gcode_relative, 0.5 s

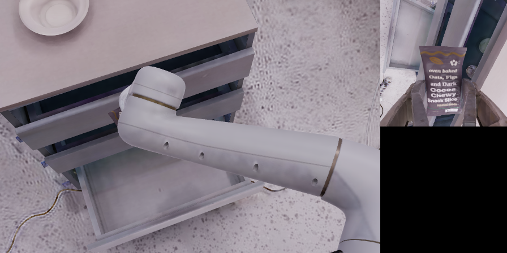R 567 29 869, 41 7 -91, 84 37 41, 55. Camera 172 43 1789, 33 -10 -94, -30 -95 0

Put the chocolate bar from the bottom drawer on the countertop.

G91 G1 X63.3 Y-3.0 Z57.0 A0.2 B-1.2 C-0.8 S14.0
